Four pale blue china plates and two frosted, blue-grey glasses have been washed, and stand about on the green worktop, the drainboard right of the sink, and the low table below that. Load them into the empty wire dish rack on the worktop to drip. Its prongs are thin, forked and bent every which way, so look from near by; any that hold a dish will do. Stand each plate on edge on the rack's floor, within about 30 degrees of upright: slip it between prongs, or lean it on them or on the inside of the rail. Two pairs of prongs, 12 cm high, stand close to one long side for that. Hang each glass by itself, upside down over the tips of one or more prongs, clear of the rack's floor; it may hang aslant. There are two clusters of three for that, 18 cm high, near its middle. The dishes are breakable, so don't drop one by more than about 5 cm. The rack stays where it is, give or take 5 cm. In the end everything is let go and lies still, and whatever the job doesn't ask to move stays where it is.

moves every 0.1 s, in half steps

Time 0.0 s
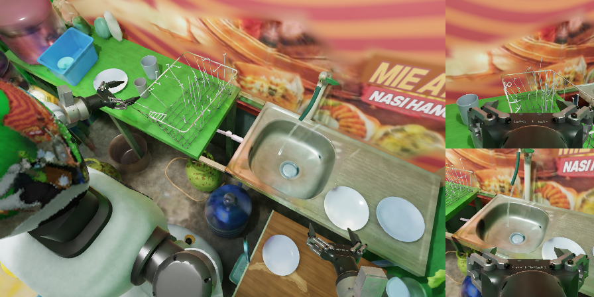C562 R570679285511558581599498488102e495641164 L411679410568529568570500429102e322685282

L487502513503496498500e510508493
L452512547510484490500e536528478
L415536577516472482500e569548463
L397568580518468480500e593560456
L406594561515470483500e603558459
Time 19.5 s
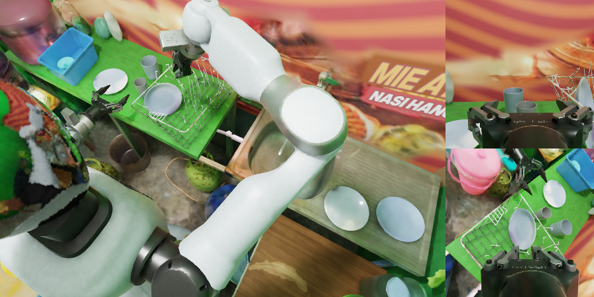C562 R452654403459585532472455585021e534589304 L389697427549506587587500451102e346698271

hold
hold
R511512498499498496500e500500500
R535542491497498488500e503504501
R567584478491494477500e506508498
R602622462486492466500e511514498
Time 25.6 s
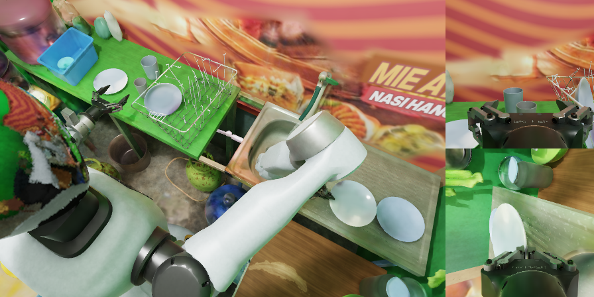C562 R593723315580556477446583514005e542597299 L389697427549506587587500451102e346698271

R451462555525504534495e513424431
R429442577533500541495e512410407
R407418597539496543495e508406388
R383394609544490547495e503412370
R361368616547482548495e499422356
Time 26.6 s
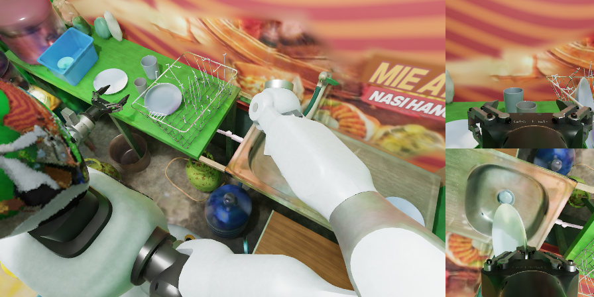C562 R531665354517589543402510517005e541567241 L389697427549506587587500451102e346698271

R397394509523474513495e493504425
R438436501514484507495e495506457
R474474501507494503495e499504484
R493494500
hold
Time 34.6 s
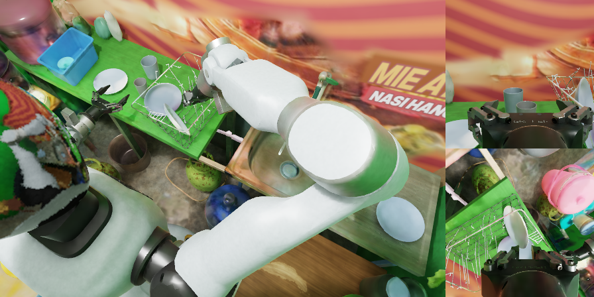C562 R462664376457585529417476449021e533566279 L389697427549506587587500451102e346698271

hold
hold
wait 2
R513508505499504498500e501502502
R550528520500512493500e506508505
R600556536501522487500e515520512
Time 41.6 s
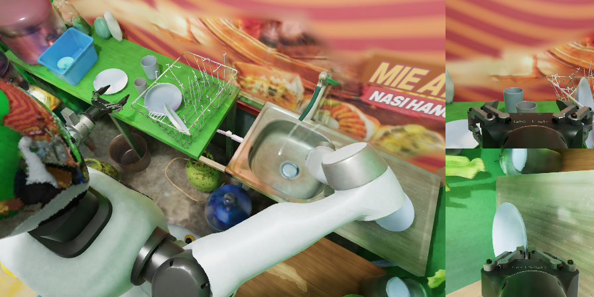C562 R622719315572565477441576528005e552596282 L389697427549506587587500451102e346698271

R292412632532502536495e475404456
R268388629530494537495e470402448
R259370608525486536495e466406439
R266362579519478531495e463414435
R290370546514474524495e463426435
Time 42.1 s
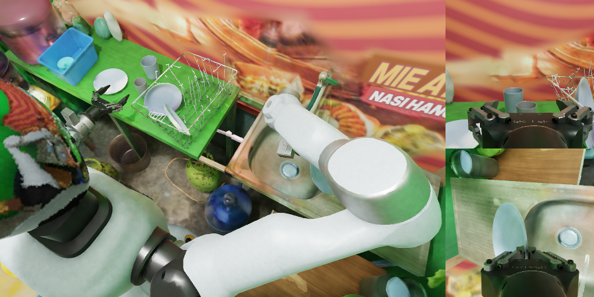C562 R565690339549587496419547536005e545574269 L389697427549506587587500451102e346698271

R324390518511472517495e467442440
R370416501506476508495e475458452
R421450494502486503495e484476472
R467480498501494502495e492490488
R491494501
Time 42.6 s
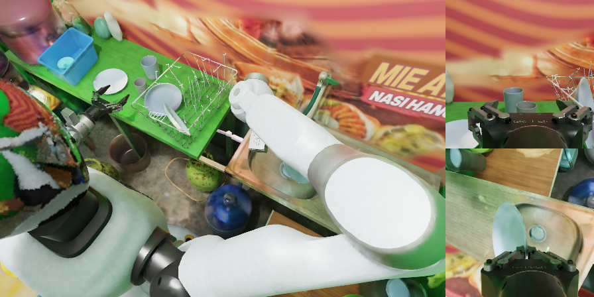C562 R542676339543590505412540526005e540566261 L389697427549506587587500451102e346698271

R497498502
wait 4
R490500514504498502495e502502506
R462504547510498510495e507512522
R422506592516496520495e513526547
R380506633524494532495e517540568
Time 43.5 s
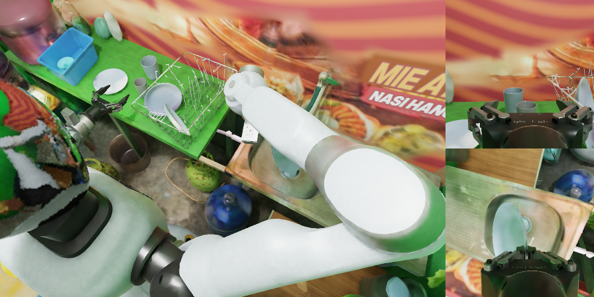C562 R530676352533593514408529527005e541570267 L389697427549506587587500451102e346698271

R343498657531492542495e521556580
R315484665533494552495e522570586
R297464664533498560495e519582589
R297442657532500565495e515590586
R313424641530502569495e511594577
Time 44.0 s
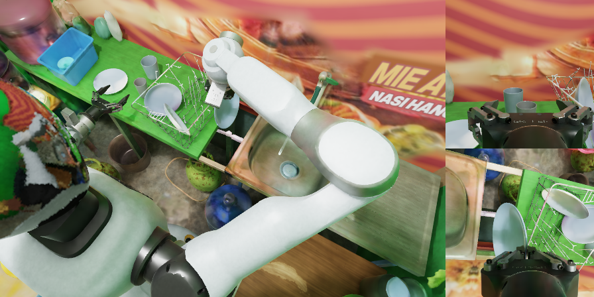C562 R482667391486590541407474525005e546588287 L389697427549506587587500451102e346698271

R346412622523506566495e508592565
R386412599518510558495e504582553
R421424576514510546495e501566538
R458452545509506530495e502542521
R484480518502502513495e500518507
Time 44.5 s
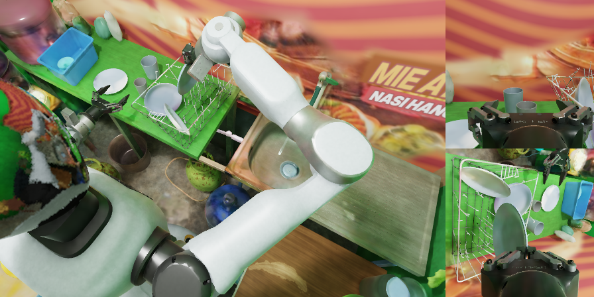C562 R461649410457572554425438524005e547603297 L389697427549506587587500451102e346698271

R499496506
hold
hold
hold
R498510501
R498522501
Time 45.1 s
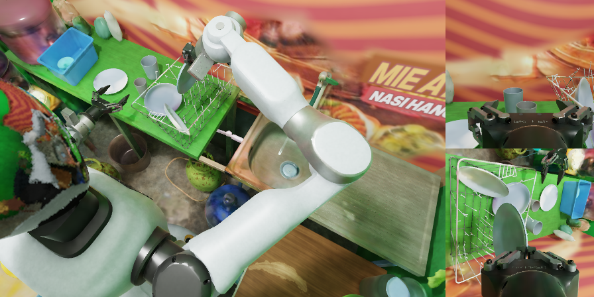C562 R460650411456572554426437524005e547604298 L389697427549506587587500451102e346698271

R500532500
R499532498
R502532499
R502532499
R502534499
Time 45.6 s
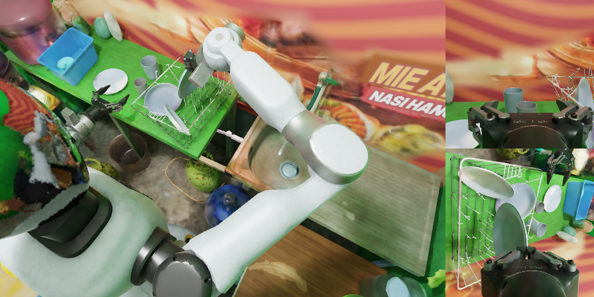C562 R460657411456572554426437524005e547608298 L389697427549506587587500451102e346698271

R501530497
R501530497
R502532499
R502534499
R502532496
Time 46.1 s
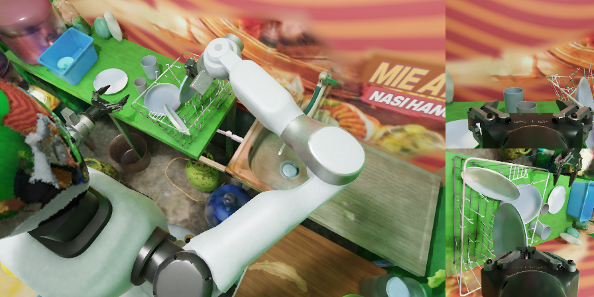C562 R460664411456572554426437524005e548611299 L389697427549506587587500451102e346698271

R502530496
R501532497
R502534499
R501532497
R501532497
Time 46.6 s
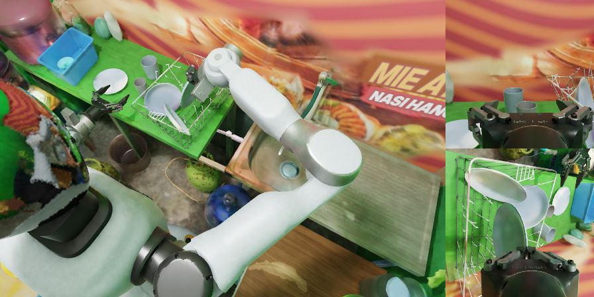C562 R460671411456572554426437524005e548614299 L389697427549506587587500451102e346698271

R501532497
R502534496
R501530497
R502530499
R502532499
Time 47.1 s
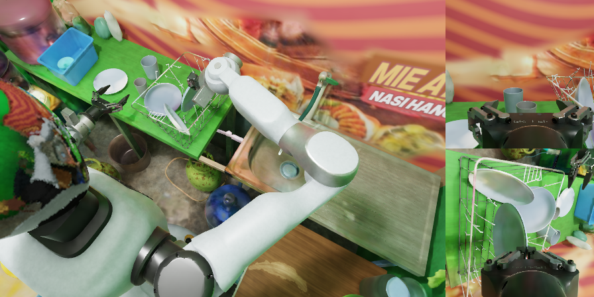C562 R460679411456572554426437524005e548618299 L389697427549506587587500451102e346698271

R501534497
R501532497
R501530497
R501532497501502502495e500498500
R501532497e500496500
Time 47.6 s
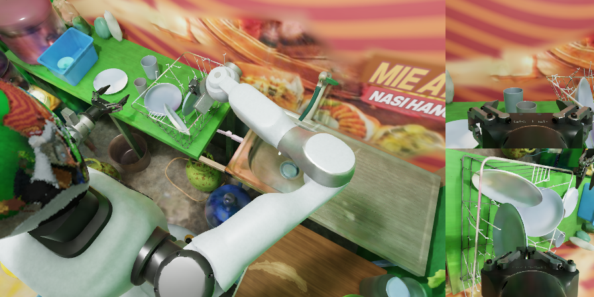C562 R460686411456571554427436524005e549620299 L389697427549506587587500451102e346698271

R501526494
R502524496503504501495
R503528493505508504495
R503530491501508504495
R505528489502512506495e508500490
